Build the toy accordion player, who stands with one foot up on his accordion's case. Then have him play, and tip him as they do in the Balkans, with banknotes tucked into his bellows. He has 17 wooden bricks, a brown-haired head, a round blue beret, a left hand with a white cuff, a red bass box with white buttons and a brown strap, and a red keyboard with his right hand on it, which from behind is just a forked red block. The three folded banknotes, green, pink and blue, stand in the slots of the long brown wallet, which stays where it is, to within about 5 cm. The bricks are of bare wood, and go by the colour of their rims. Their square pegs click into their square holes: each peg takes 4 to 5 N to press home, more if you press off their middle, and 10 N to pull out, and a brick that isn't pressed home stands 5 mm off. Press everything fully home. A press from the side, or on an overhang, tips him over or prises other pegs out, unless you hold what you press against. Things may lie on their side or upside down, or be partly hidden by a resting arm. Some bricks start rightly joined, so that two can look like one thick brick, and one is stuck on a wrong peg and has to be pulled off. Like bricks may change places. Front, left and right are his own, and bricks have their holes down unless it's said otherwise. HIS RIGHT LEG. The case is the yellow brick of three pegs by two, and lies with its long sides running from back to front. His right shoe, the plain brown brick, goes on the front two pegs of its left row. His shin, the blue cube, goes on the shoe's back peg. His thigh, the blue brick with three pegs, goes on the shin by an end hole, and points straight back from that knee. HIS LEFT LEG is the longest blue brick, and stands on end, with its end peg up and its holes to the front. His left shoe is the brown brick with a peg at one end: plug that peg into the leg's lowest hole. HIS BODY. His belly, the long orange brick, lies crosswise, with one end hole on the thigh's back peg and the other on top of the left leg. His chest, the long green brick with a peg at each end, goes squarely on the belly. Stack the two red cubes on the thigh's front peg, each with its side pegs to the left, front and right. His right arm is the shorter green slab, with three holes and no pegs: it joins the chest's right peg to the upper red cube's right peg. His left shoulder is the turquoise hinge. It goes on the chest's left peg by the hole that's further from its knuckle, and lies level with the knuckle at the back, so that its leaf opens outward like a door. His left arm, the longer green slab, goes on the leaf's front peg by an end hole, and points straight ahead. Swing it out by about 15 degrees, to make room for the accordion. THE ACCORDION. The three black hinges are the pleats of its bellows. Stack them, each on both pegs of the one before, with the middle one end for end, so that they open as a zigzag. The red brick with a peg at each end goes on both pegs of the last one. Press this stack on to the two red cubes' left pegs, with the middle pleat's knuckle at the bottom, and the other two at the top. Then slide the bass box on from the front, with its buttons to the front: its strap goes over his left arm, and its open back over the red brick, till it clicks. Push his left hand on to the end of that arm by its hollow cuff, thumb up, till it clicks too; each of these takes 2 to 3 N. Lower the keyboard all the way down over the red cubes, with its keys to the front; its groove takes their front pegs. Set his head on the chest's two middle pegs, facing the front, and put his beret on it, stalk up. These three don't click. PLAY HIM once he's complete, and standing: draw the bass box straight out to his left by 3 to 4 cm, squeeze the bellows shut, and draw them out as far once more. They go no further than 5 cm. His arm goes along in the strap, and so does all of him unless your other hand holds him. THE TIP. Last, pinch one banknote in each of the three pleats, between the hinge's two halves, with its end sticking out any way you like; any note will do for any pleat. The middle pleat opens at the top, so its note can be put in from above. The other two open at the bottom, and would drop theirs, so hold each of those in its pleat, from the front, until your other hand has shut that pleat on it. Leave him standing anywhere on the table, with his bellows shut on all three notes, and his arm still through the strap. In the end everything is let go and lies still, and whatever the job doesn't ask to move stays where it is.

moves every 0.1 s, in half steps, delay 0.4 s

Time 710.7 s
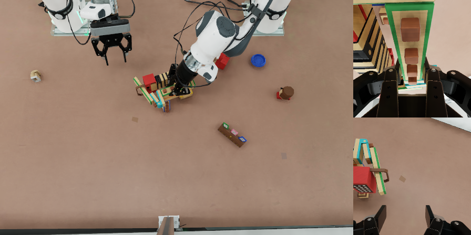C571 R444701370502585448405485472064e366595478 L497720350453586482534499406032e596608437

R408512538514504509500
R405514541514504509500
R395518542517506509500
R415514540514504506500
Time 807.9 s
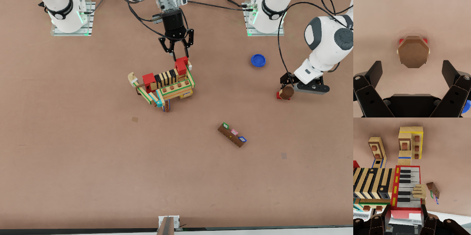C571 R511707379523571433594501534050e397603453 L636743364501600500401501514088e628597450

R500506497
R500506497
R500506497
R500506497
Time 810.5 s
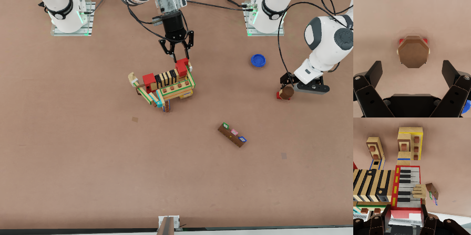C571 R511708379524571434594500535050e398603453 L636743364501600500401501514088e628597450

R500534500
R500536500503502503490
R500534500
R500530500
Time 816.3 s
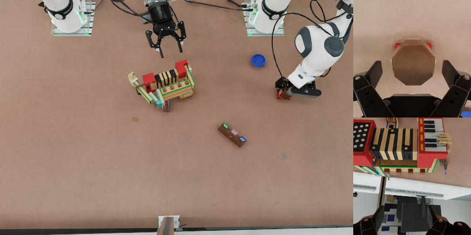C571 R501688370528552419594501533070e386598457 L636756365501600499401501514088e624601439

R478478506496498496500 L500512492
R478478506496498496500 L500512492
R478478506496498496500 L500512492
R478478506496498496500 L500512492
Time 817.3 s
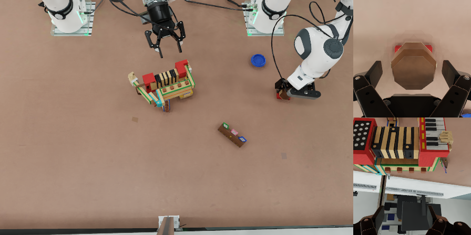C571 R501688370528552419594500533070e385598457 L636757364501600500401501514088e624602437

R488490505
R488488505
R488488505
R488488505
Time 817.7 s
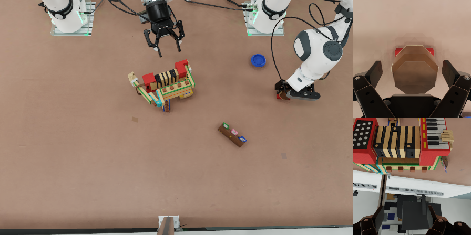C571 R500687371528552419594500533070e384597458 L637758364501600500401501514088e623602436

R488488505
R488488505
R488490505
R491492505
R496496504
hold
R504502502
R506502500
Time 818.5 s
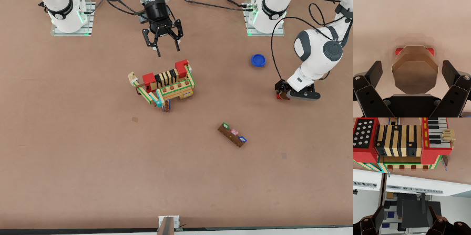C571 R498686371529550418594499533070e382597458 L637758364501600500401501514088e623602436

R507502499
R506502497
R506502497
R506502497
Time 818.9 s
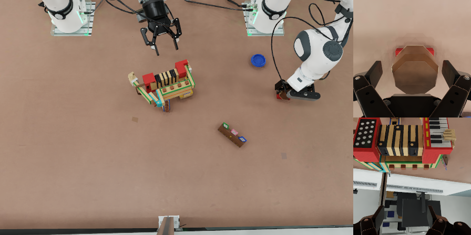C571 R498685371530550418594499534070e381597459 L637758364501600500401501514088e623602436

R506502497 L499498501499500501460
R506502497 L499498501499500501460
R506502497 L499498501500500500460
R506502497 L500498500500500500460
R506502497 L499500501500500500460
R506502497 L499500501500500500460
R506502497 L499500501500500500460
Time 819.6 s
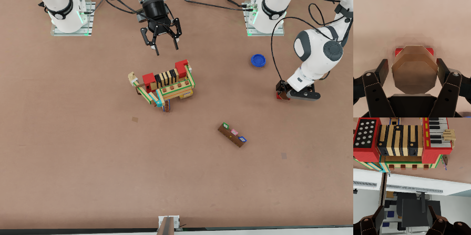C571 R498685371530550418594499534070e381597459 L637758364501600500401500514063e623602436

R506502497
R507502499
R507502499
R506502497
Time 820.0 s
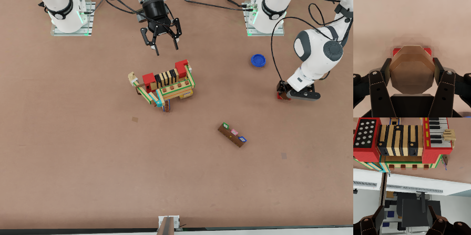C571 R498685371530550418594499534070e381597459 L636758364500600500401500514063e624602437

R506504497 L501478501
R506504497 L501458501
R506504497 L482422501500498500490
R506502497 L464392502503496500490
R506502497 L433374504503490500490
R504502499 L408368503500488500490
R504502499 L387378503500486500490
R504502499 L374392504500486497490
R504502499 L385416504502486496490
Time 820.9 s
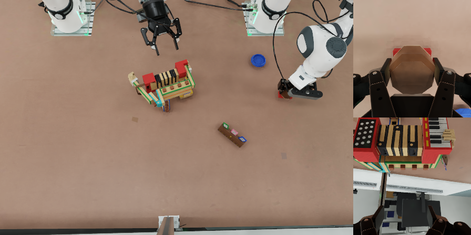C571 R498685371530550419594499534070e381597459 L633748362500600500401500514063e625599445

L401434501503488494490
L415448499503488494490
L445466499505490493490
L443468497503488494490
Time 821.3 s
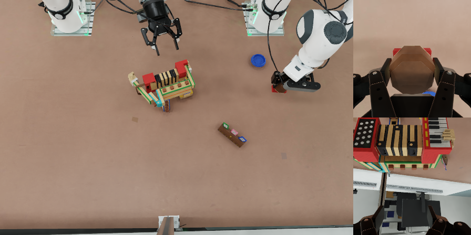C571 R498685371530550419594499534070e381597459 L614730362498600499400498508063e627595458

L438466497503488494490
L424460496503488494490
L436466498503490494490
L431466498503488494490
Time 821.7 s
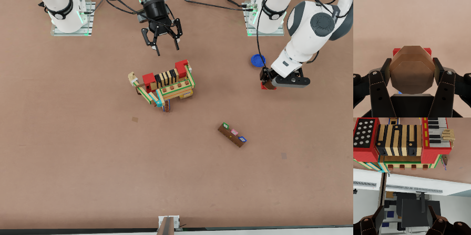C571 R499686371530550419594499534070e382597459 L603724361498600499400498504063e626595461

L427466496503488494490
L418464496504486496490
L434472495503488497490
L430474494503488497490
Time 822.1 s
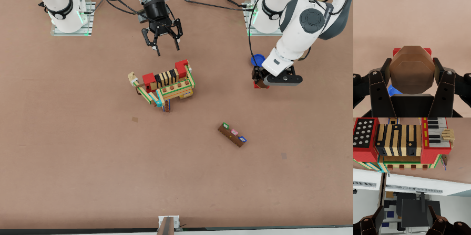C571 R499686371530550419594499534070e382597459 L592719360498600499400498501063e625595461

L424478493504486496490
L411476491504484496490
L425484492506488497490
L420486489506488497490
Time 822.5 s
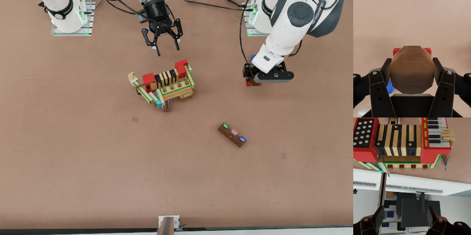C571 R499686371530550419594499534070e382597459 L582713360499600498400499498063e623595462

L418486487506486497490
L410480487506484495490
L425486489506486495490
L421486488504488496490
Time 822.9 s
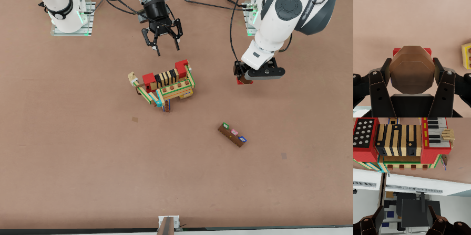C571 R499686371530550419594499534070e382597459 L571708360498600498400498494063e621595460

L418486487504486496490
L410482487504484496490
L425486489504486496490
L421488488504486496490
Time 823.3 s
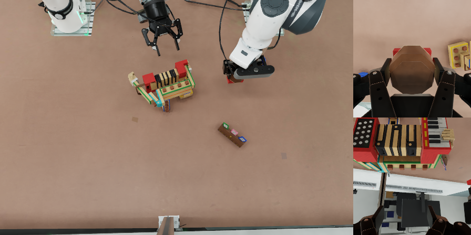C571 R499686371530550419594499534070e382597459 L560704359498600498401498490063e618596458

L417488486506486495490
L409486486506484495490
L423490486506488495490
L419492485504488496490
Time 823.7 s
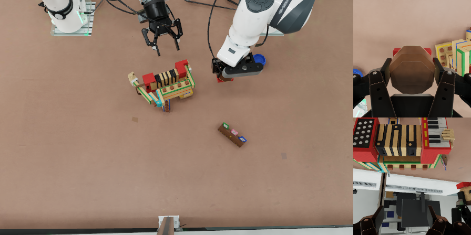C571 R499686371530550419594499534070e382597459 L549700358498600498401498486063e615597454

L416494485503486494490
L406492485503484494490
L423496486503486494490
L419502485503486494490
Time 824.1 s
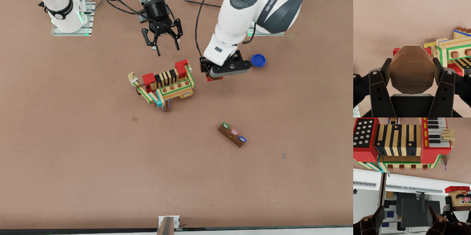C571 R499686371530550419594499534070e382597459 L538696358498600499402498483063e611599450

L416508482502486493490
L407508481503484492490
L424512482502486490490
L426524481500486492490
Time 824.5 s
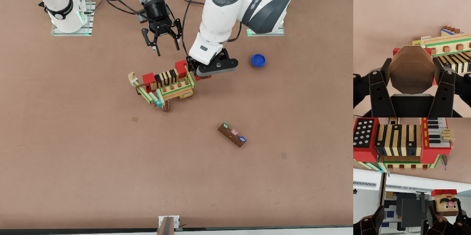C571 R499686371530550419594499534070e382597459 L526693357497600499402497479063e606601446

L433534480499486490490
L439536480499488490490
L456532481499490490490
L468536483498490489490
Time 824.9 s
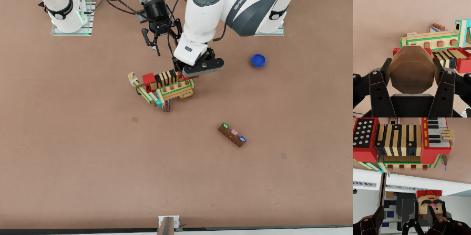C571 R499686371530550419594499534070e382597459 L514693357496600501403496474063e600605441

L480540483498492489490
L487540485496492490490
L489540488496492490490
L491532487496492490490
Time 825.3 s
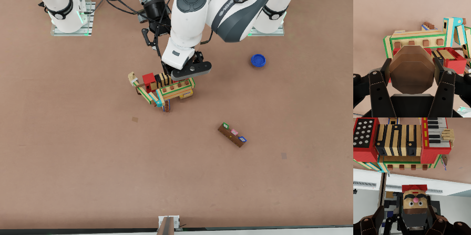C571 R499686371530550419594499534070e382597459 L507696356495600502404496472063e596608437

L491530487495494491490
L491532487495494491490
L492534485493494493490
L492538485493494493490
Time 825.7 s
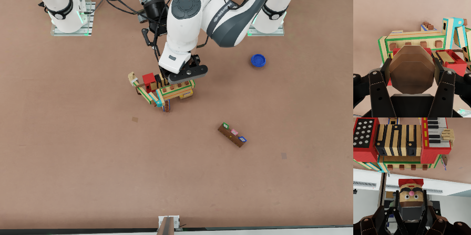C571 R499686371530550419594499534070e382597459 L506700356497600503404498471063e594610435

L494534487493494493490
L495530488493494493490
L496526490493494493490
L496522490493494493490
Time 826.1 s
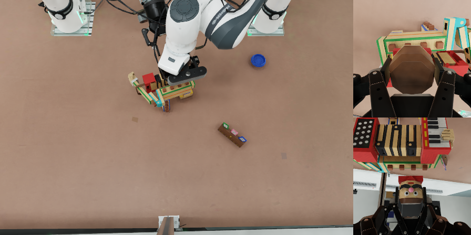C571 R499686371530550419594499534070e382597459 L505701355497600503404498471063e593611435

L496520490493494493490
L496520490493494493490
L496520490493494493490
L496520490493494493490
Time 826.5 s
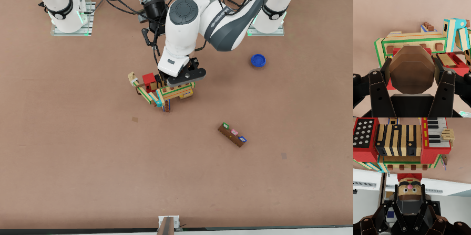C571 R499686371530550419594499534070e382597459 L505703355497600503404498471063e593611434

L496520490493494493490
L496520493495496494490
L496514493
L499508493
L503500492
L503496492
L503496492
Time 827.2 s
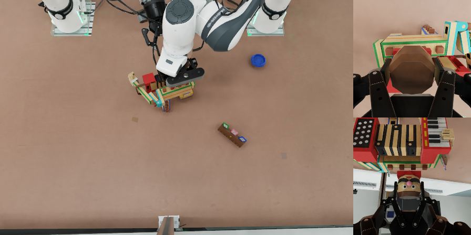C571 R499686371530550419594499534070e382597459 L504705355499600501405500469063e592612434

L503496492
L503496492
L503496492
L503498494
L502498496
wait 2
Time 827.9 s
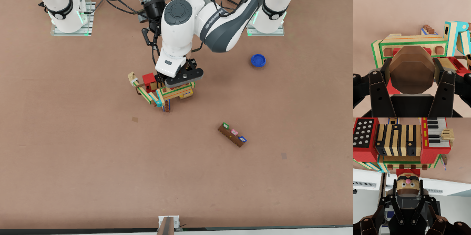C571 R499686371530550419594499534070e382597459 L504705354500600500405500469063e591612434

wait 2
L500504500
L499508499
L497508497
L496508496
L497508497
L497508497
